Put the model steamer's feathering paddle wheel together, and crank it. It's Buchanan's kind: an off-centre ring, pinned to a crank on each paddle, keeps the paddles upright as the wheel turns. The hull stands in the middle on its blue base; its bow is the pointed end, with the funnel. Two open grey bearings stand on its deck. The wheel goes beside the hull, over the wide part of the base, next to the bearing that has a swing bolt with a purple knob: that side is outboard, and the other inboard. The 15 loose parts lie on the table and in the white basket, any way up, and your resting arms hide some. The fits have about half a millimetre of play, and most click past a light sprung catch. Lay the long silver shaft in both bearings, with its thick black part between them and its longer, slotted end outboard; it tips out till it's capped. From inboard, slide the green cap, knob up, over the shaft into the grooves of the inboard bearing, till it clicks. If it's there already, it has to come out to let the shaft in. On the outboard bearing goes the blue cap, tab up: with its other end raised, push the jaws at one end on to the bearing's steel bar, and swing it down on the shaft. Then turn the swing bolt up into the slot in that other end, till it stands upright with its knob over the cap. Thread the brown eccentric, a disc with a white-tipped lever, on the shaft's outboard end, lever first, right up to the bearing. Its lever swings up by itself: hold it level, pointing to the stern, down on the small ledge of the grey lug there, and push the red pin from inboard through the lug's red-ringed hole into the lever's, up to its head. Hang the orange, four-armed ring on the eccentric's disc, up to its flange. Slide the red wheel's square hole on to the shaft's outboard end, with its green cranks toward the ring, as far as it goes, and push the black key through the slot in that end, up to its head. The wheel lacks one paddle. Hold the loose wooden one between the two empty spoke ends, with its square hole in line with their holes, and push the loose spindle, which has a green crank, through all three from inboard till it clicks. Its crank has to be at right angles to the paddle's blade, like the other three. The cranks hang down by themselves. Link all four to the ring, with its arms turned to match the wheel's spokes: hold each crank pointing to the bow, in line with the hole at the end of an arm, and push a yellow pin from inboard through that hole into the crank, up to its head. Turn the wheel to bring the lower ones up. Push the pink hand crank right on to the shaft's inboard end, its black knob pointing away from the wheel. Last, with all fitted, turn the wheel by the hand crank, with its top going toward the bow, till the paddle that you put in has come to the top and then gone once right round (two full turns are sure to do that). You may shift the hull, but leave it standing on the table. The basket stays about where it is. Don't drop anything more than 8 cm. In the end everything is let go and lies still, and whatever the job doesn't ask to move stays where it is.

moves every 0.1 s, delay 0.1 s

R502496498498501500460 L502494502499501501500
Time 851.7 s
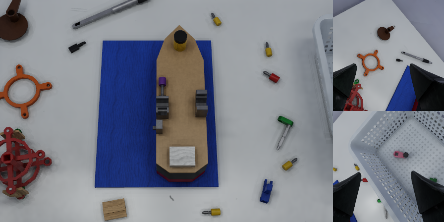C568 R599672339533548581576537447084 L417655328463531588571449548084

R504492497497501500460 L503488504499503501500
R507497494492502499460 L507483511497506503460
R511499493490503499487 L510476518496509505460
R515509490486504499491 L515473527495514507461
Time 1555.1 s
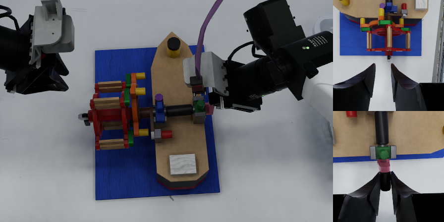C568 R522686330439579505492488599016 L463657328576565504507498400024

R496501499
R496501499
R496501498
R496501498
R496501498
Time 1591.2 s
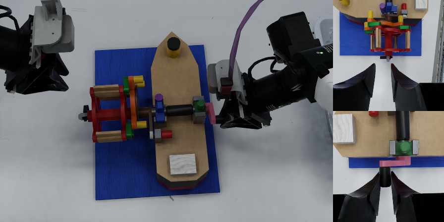C568 R525691322424565490492506599016 L463657328576565504507498400023

R496497558523502502490
R496499560525501502490
R496503562526501501490
R496505563527501501490
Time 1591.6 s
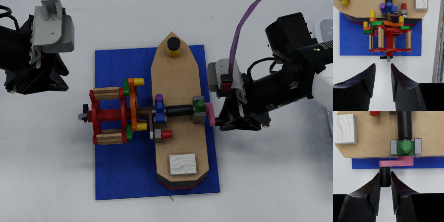C568 R524692322424563487492511599016 L463657328576565504507498400023

R496506564529501501490
R497505563531502501490
R497504562532502502490
R496503559532502502490
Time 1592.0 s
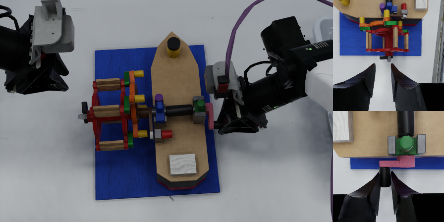C568 R524698322424564486492512599016 L463657328576565504507498400023

R496501554530502502490
R496497549527502502490
R497495542524502501490
R499494536521502501490
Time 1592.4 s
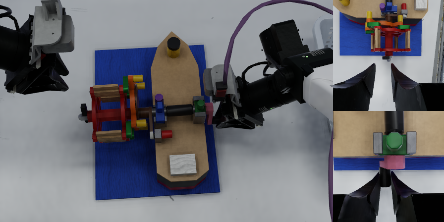C568 R524701326424564492491503600016 L463657328576565504507498400023

R499494531518502501490
R500494525516502501490
R501495520514502500490
R502494518512502500490
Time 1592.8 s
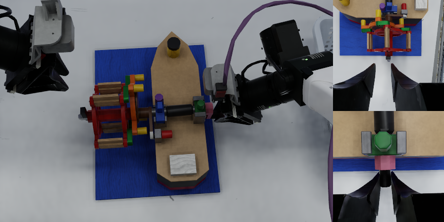C568 R524702330423564496492496600016 L463657328576565504507498400023

R502494516511502499490
R502494516510502499490
R502494516510502499490
R503494516510502499490
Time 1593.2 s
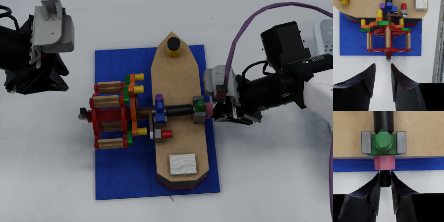C568 R523702330423563497492494599016 L463657328576565504507498400023

R503494516510502498490
R502494516510502498490
R502494516509502498490
R503494516509502498490
R503494517509502498490
R503494517509502498490
R503494517509502498490
R503494517509502498490
R503495512510502498490
R502497508510501498490
R502498502509501498490
R504498498507502498490
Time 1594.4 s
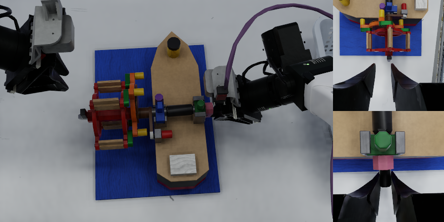C568 R523702330422563500492491599016 L463657328576565504507498400023

R504498495505502498490
R504498493503502498490
R505497492502502498490
R505497490
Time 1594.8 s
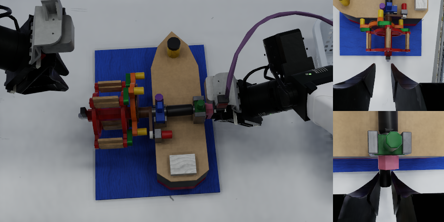C568 R524702330422563503492485598016 L463657328576565504507498400023

R505495488499502498490
R504494487499502498490
R504494490498502498490
R504493489498502498490
